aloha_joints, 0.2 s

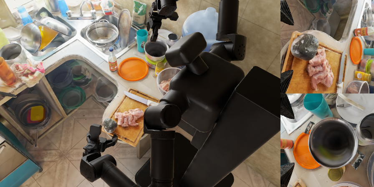R joints -147 -36 155 -104 81 -41 -20, 494 -266 249, 22 13 -97, -80 59 -10, 95. L joints 47 42 31 -119 18 8 -60, 288 311 84, 40 -69 -60, -87 -50 0, 95. Camera -212 580 1222, 39 -42 -82, -74 -68 0
[0.817, 0.738, 0.547, -2.070, 0.320, 0.146, -1.050, 1.00, -2.572, -0.636, 2.707, -1.807, 1.419, -0.722, -0.357, 1.00]

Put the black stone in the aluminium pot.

[0.816, 0.737, 0.544, -2.072, 0.319, 0.146, -1.049, 1.00, -2.571, -0.636, 2.707, -1.807, 1.419, -0.722, -0.357, 1.00]
